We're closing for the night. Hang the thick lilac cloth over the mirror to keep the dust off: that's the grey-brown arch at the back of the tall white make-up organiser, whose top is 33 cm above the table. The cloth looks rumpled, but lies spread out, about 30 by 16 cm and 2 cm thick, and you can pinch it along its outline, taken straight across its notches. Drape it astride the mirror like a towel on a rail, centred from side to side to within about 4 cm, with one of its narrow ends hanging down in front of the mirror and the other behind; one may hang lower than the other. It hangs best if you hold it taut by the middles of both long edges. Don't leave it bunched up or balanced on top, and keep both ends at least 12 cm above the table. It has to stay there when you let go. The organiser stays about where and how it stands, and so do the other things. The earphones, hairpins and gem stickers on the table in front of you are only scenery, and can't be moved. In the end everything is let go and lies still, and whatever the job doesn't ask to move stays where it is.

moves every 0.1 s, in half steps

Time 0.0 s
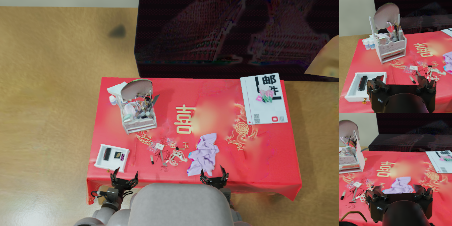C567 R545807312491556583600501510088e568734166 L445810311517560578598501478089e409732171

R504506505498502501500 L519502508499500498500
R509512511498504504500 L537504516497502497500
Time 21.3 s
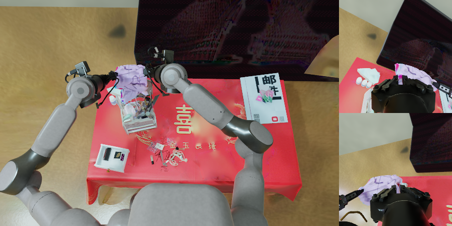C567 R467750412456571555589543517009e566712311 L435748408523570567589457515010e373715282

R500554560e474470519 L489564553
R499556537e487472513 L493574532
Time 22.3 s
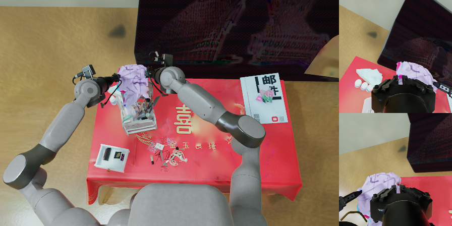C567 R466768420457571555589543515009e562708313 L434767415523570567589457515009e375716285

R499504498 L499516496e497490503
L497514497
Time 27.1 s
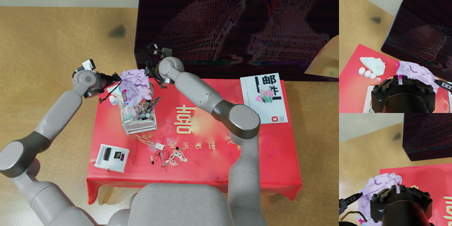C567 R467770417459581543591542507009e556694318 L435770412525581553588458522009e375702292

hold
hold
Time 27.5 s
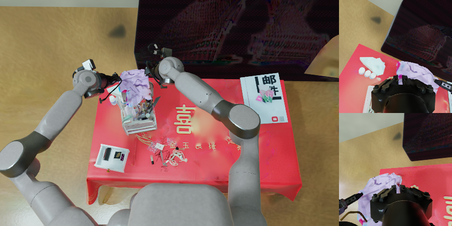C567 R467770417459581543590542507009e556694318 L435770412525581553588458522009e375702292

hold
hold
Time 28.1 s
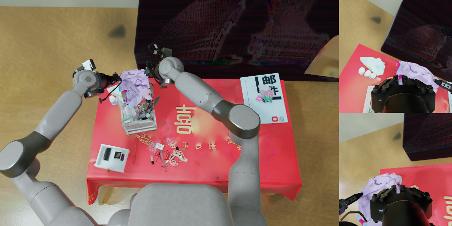C567 R467770417459581543590542507009e556694318 L435770412525581553588458522009e375702292

R503504500 L497504500
R503504500 L497504500
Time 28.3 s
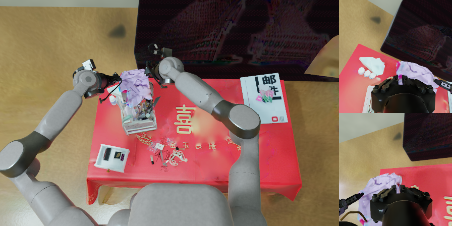C567 R467770417459581543590542507009e556694318 L435770412525581553588458522009e375702292

R503504500 L497504500
R503504500500500500532 L496504498499500498532
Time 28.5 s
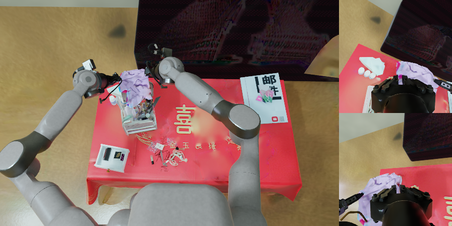C567 R467770418459581543590542507011e556694318 L436770412525581553588458521011e375702292

R503504500500500500532 L496504498499500498532
R503504500499500498526 L494504499499500498526
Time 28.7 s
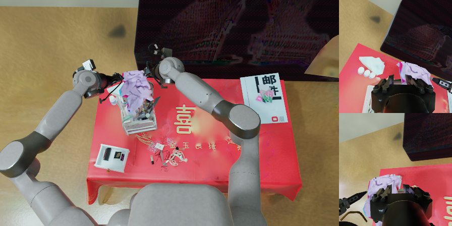C567 R467770418459581543590542507034e556694318 L436770412526581553588458521034e375702292

R503502500500500500509 L496502501500498500509
hold
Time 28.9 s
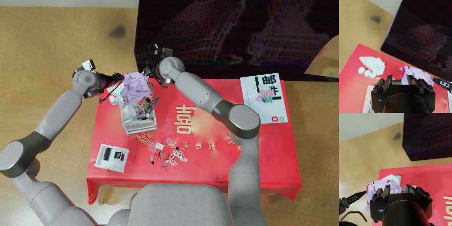C567 R468770418459581543590542507039e556694318 L435770412525581553588458522039e375702292

hold
hold
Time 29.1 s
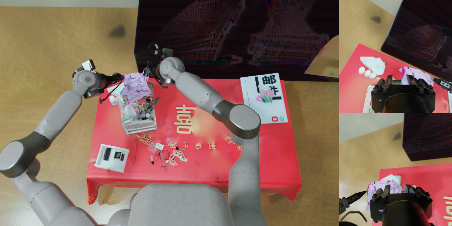C567 R468770418459581543590542507039e556694318 L435770412525581553588458522039e375702292

hold
R507486496 L493484495
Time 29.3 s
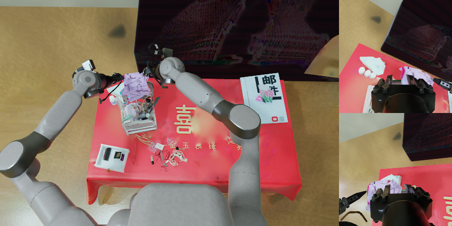C567 R468770417459581542590542507039e557694318 L435770411525581553588458522039e375702291

R516472494 L487470490
R535446489e545458494 L469446479e473462476
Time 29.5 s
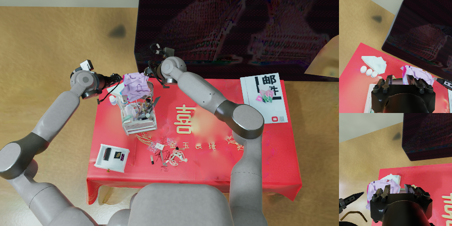C567 R470767416459581542590542507039e560692317 L433768409526581552588458523039e373700289

R546428480e562450490 L462426469e462454464
R558440476 L451438460
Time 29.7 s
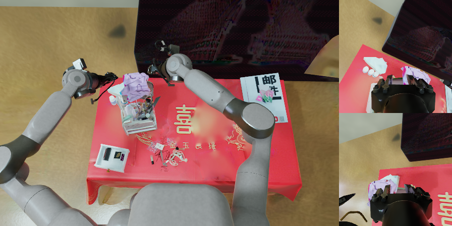C567 R476761415459581543590542507039e567687316 L428760406525581553588457523039e369696285

R551460468 L458460455
R544470469 L463472458
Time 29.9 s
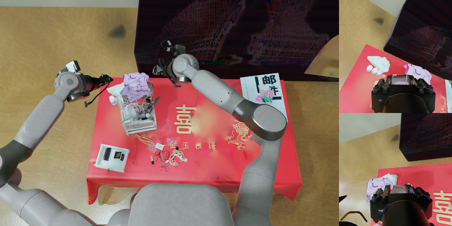C567 R482758411459581542590542507039e573686314 L424758401525581553588458523039e366694281

R529474479 L476476473
R523482484 L482480478
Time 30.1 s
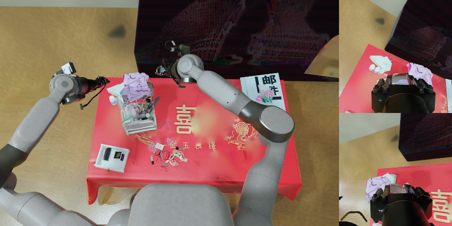C567 R484756410459581543590542507039e577684312 L421757398525581553588458523039e363693277

R522490482 L485484479
R524490485 L484486480
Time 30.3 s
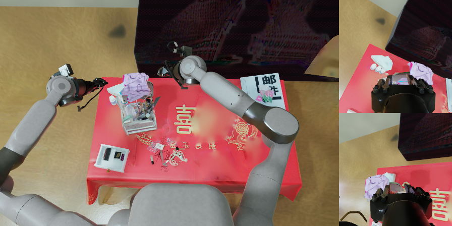C567 R487755408459581542590542507039e580684311 L419756396525581553588458523039e362692275

R518490488e521482491 L489490483e490480482
R514492489e515480493 L493492488e491480486
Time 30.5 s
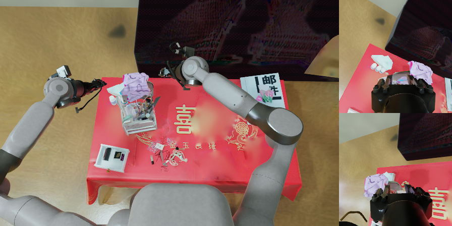C567 R489755407459581542590542507039e582683310 L418755394526581553588458522039e361690273

R514494491 L488496489
R512494493 L491496489
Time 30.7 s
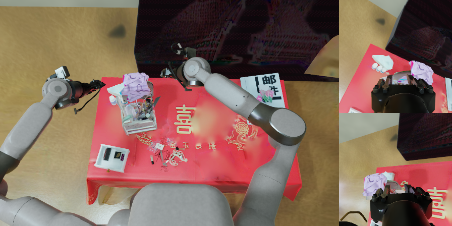C567 R490755406459581542590542507039e583682309 L417754393525581553588458522039e360689272

R512494493 L493496488
R512494493 L493496488
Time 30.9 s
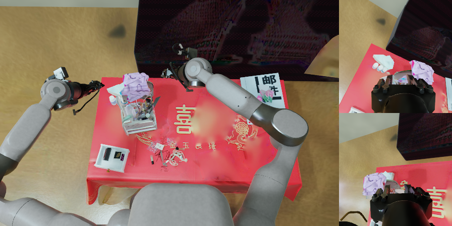C567 R491754405459581542590542507039e585681309 L416754392525581553588458522039e360689270

R509494495 L495498491
R502494499
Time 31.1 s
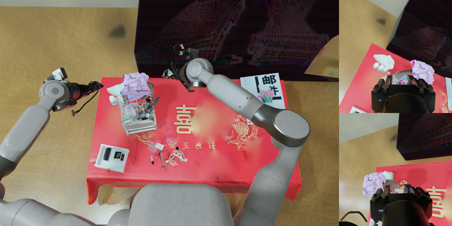C567 R492754404459581542590542507039e585681308 L416754391525581553588458522039e359689269

R500496500
hold
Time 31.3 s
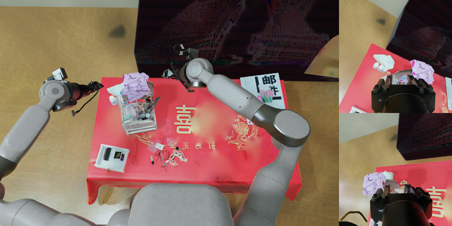C567 R492754404459581542590542508039e585681308 L416754391525581553588458522039e359689269

hold
hold
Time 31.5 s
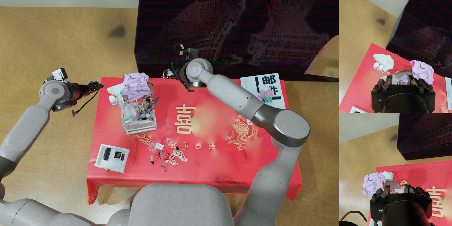C567 R492754404459581542590542508039e585681308 L416754391525581553588458522039e359689269

hold
hold
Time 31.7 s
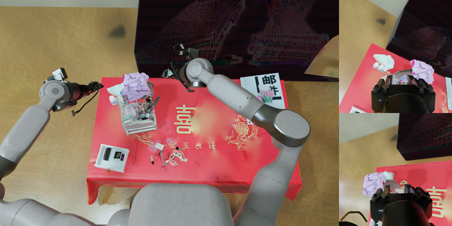C567 R492754404459581543590542508039e586681308 L416754391525581553588458522039e359689269

hold
hold
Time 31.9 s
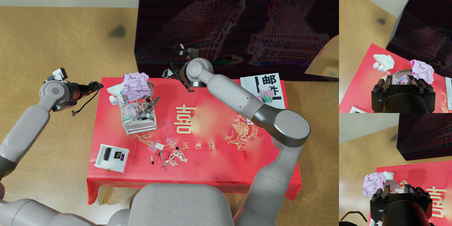C567 R492754404459581543590542508039e586681308 L416754391525581553588458522039e359689269

hold
hold
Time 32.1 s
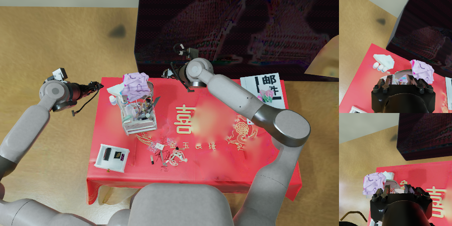C567 R492754404459581543590542508039e586681308 L416754391525581553588458522039e359689269

hold
hold
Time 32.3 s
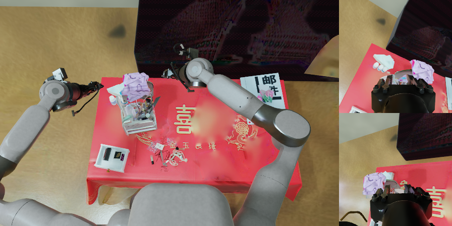C567 R492754404459581543590542508039e586681308 L416754391525581553588458522039e359689269

done
